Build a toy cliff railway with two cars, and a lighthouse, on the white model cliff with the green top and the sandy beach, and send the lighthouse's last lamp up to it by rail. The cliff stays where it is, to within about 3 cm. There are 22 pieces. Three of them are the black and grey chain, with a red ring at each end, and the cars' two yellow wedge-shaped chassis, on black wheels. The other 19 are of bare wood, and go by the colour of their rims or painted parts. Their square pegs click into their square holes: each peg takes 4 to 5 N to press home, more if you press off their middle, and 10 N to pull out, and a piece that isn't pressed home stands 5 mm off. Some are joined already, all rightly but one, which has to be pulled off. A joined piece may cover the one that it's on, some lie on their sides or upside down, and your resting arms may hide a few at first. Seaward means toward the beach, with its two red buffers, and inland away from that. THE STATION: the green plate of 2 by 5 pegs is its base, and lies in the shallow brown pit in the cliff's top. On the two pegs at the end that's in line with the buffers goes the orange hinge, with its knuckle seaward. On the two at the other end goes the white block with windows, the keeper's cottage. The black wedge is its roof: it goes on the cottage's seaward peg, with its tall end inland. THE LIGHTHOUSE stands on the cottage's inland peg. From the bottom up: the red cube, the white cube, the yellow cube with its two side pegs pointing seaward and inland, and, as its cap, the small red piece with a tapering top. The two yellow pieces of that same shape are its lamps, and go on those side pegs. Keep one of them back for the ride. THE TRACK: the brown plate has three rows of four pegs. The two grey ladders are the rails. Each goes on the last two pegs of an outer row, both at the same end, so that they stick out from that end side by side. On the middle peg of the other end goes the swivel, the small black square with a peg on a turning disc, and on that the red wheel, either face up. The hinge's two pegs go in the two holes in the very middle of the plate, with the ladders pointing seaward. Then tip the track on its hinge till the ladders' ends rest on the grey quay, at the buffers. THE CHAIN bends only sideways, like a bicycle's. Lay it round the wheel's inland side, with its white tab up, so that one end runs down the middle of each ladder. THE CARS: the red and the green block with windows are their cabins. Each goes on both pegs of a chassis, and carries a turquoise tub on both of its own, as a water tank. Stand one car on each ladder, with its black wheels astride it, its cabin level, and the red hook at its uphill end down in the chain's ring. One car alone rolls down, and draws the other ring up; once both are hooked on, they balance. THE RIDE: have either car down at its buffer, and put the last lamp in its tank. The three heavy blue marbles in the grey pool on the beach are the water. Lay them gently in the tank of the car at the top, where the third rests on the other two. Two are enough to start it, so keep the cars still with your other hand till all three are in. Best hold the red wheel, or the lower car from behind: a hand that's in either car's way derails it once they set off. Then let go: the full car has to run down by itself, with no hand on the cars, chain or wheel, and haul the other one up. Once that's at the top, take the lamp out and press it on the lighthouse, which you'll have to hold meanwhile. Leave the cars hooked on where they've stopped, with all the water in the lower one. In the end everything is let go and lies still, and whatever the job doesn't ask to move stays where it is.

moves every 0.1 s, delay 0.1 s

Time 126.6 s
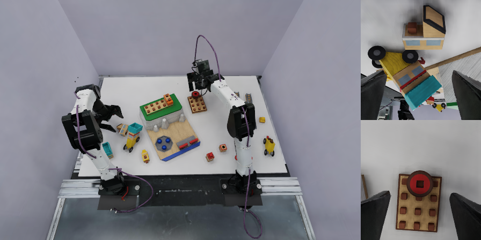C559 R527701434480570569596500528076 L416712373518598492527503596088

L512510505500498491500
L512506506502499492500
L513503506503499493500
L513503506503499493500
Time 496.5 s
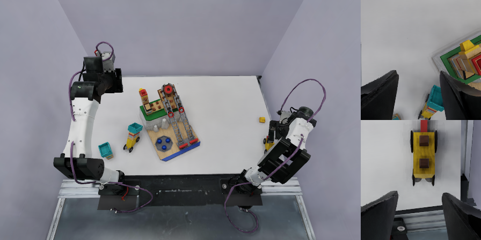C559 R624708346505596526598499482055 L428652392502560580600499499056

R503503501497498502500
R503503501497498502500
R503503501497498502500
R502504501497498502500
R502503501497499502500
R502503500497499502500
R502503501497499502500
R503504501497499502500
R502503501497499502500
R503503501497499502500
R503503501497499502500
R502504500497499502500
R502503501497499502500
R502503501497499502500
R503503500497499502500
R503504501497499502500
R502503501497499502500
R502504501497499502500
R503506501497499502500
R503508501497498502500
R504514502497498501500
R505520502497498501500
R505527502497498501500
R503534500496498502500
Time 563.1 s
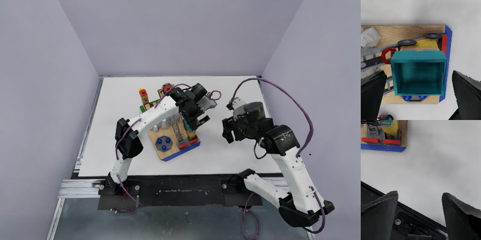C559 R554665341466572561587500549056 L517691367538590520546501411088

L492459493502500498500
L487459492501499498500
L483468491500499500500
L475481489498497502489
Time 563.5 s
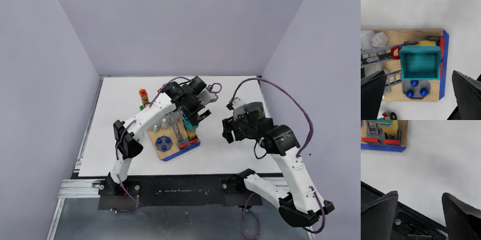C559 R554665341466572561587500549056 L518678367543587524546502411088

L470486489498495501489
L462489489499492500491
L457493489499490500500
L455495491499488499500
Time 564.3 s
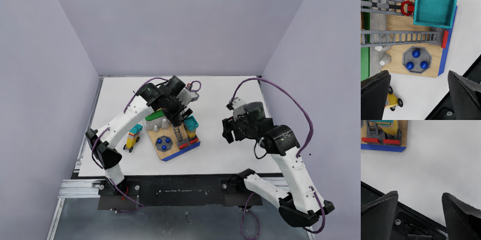C559 R554665341466572561587500549056 L497672361540587529557502418077

L462505496499487499500
L457502494500486499500
L457498495501486498500
L455502493500486499500
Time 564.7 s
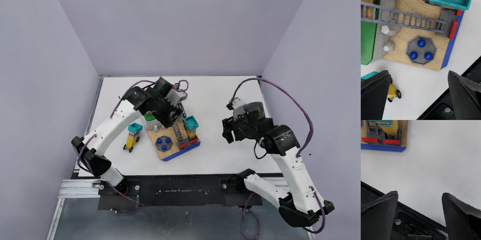C559 R554665341466572561587500549056 L485671359538586534565502424077

L466505496499489499500
L466506496499489499500
L465508495498488500500
L457509493498486500500
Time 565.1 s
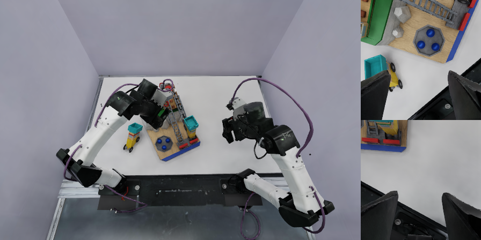C559 R554665341466572561587500549056 L473670357536584540573502432077

L466506494498489500500
L465510494498490499500
L464516495497490500500
L465522496495491500500
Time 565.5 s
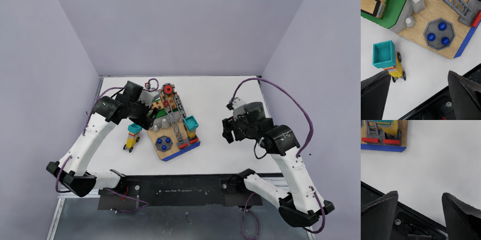C559 R554665341466572561587500549056 L462669356532582547581502441077

L469527502497493500500
L476532507498496499500
L482534508498497499500
L485537513
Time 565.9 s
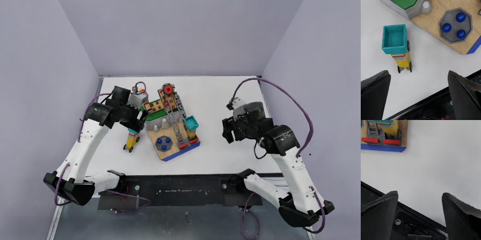C559 R554665341466572561587500549056 L450676356526584548587501451077

L488536516500499498500
L489537517
L493529514
L496524513502501497500
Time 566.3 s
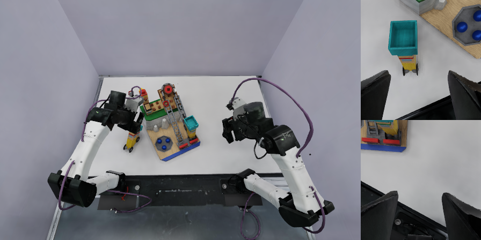C559 R554665341466572561587500549056 L445685358524585548589501455077

L497521512502501497500
L496523510
L496520508
L498517507499501498500
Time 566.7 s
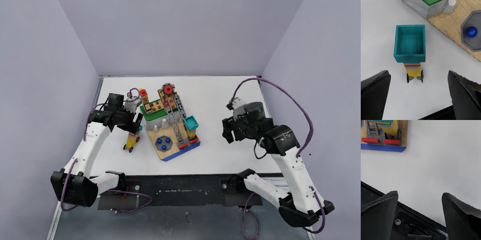C559 R554665341466572561587500549056 L442691361524584550590501456077

L499517506
L500515504
L500517503497501498500
L500518502497501499500
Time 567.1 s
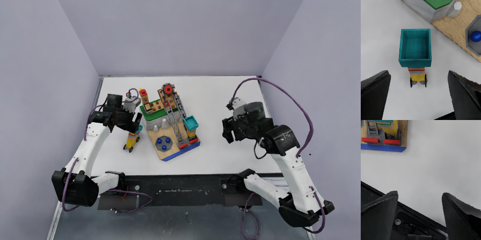C559 R554665341466572561587500549056 L441693363524582552590502456077

L499520502497500499500
L499520501496501499500
L499516501496501498500
L500514501496501498500
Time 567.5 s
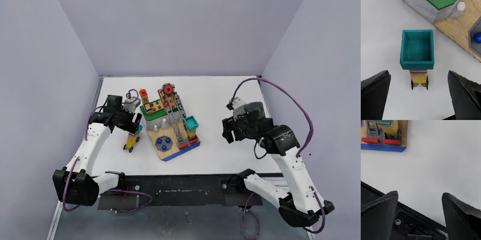C559 R554665341466572561587500549056 L440695364523582552590502457077

L502513499496501498500
L503512499496501498500
L503513498496501499500
L503513498496501499500
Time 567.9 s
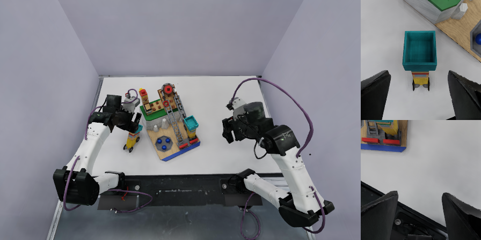C559 R554665341466572561587500549056 L440695365523582553590502457077

L503513498496501499500
L502513497496501499500
L502513497496501499500
L502512497496501499500
L503508498497501499500
L503508499497501498500
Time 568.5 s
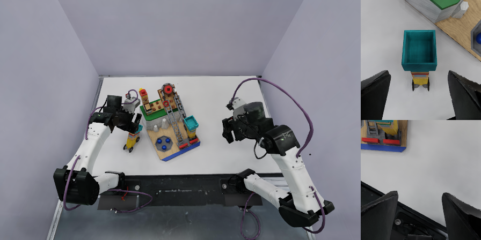C559 R554665341466572561587500549056 L440697365523582552590501457077

L503508498497501499500
L502508499497501499500
L503508498497501499500
L502508498497501499500
L502507498497501499500
L502507498497501499500
L502508498497501499500
L502507498497501499500
L502507498497501499500
L502508498497501499500
L503507498497501499500
L503507498497501499500
L502508498497501499500
L502509499497501499500
L502512500497501499500
L503517501
L503522502498501499500
L504526503
L504527505
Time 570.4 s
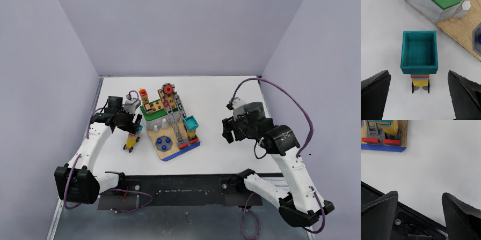C559 R554665341466572561587500549056 L440700365523583551590501457077

L504526506
L504523506
L504517505
L504514504
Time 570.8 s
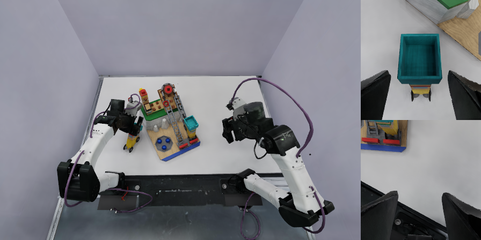C559 R554665341466572561587500549056 L440706366523583551590501457077

L504514503
L504516501
L504515500
L504514500
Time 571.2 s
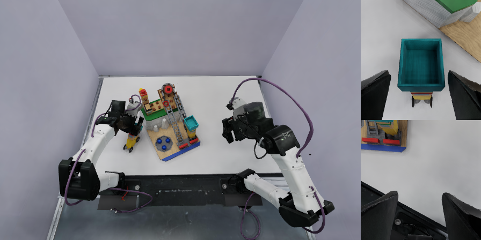C559 R554665341466572561587500549056 L440708367523582552590501457077

L504514500
L504514499
L504513498
L504512498
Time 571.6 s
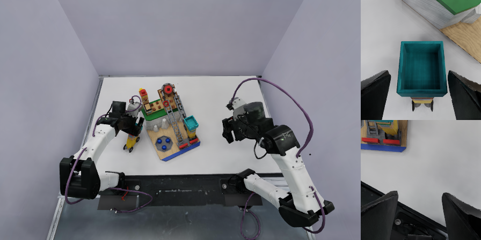C559 R554665341466572561587500549056 L440710368524582552590501457077

L504510498
L503510497
L503509497
L503509496
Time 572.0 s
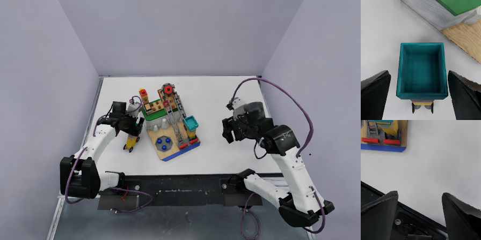C559 R554665341466572561587500549056 L440711368524582552590502457077

L503509496
L503509496
L503508496
L503508496
L503507496
L503506497
L503506497
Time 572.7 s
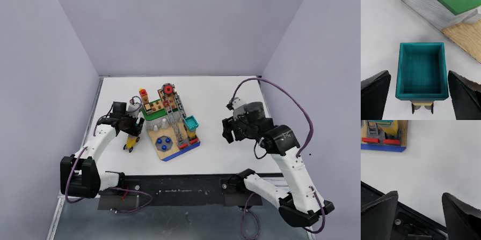C559 R554665341466572561587500549056 L440712368524582552590501457077

L503505497
L503504498
L503503498
L502503498
L502503498
L502503498
L502503498
L502503498
L502503498
L502503498
L502502499
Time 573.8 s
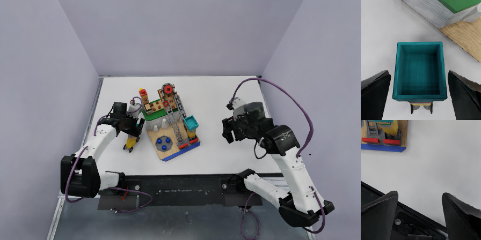C559 R554665341466572561587500549056 L440713368524583551590501456077

L501501500
L501500500
hold
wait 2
L501500500501499499462
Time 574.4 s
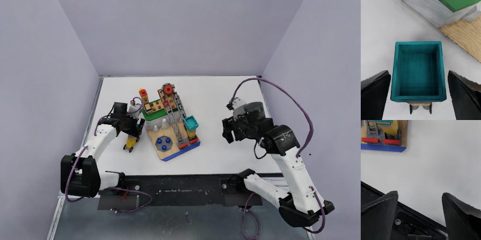C559 R554665341466572561587500549056 L441713367524583550590500456077

L501500500501499499462
L500500500501500499472
L500499500500500500488
L500499500500500500488
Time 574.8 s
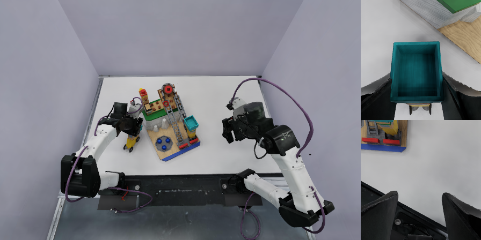C559 R554665341466572561587500549056 L441713367524583550590500456052

L500499500500500500488
L500496500
L500493500
L500484500
L500475500
L502461498501499499490
L504447499504498499490
L508436495506495498490
L511429488508492498490
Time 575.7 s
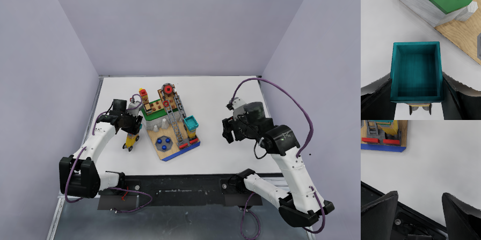C559 R554665341466572561587500549056 L442706367525583549590499457052

L514425481509487498490
L514425476510484498490
L515428478511480498490
L514432482511477497490
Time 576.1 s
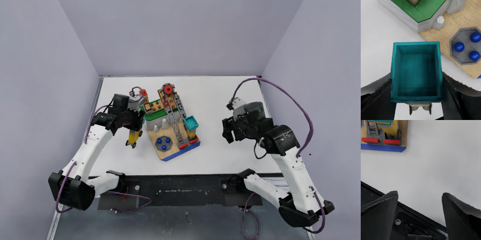C559 R554665341466572561587500549056 L450686362526577558592499461052

L517441495513474498490
L518448506514471498490
L518458519516469499490
L518465527517469499490
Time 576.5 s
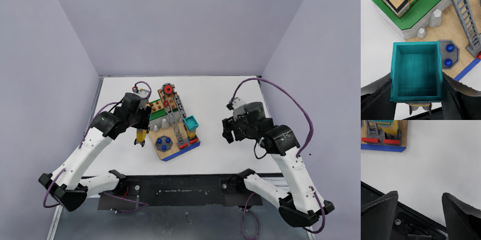C559 R554665341466572561587500549056 L460672358521572567596499471052

L510469528517472499490
L511465530519472499490
L514459532521473498490
L513459529521476498490
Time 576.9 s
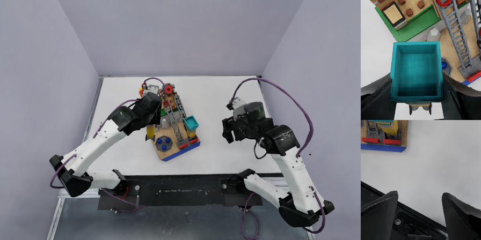C559 R554665341466572561587500549056 L470668364505566575600503491052

L514462529521476499490
L513464528522474500490
L516466529523473501490
L515473526523473502490
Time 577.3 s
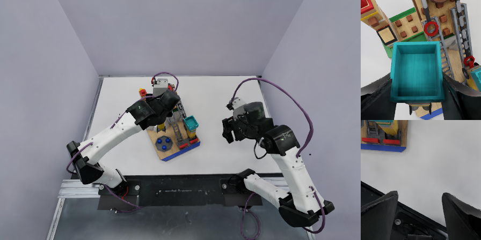C559 R554665341466572561587500549056 L480663371492556583600503507052

L502479518519477503490
L495482513518478503490
L492480511518480503490
L493478510518481503490
